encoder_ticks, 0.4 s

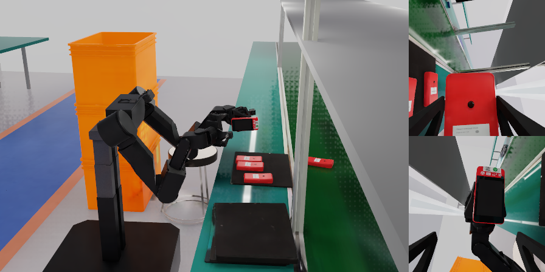R joints -32 -13 3 -127 -69 -58 62, 553 -18 197, 61 79 10, 16 1 -99, 100. L joints 43 -12 -11 104 107 48 -39, 657 64 187, 60 -80 0, -12 -9 99, 60. Torso joints 180. Base. Camera 587 -1813 803, -7 94 -34, 100 7 0
1688,1897,2080,608,1261,1382,2758,100,2541,1910,1921,3232,3262,2593,1602,60,180,0,0,2048

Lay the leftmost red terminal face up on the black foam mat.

1688,1907,2095,624,1211,1376,2704,99,2534,1940,1939,3237,3271,2606,1628,20,180,0,0,2048
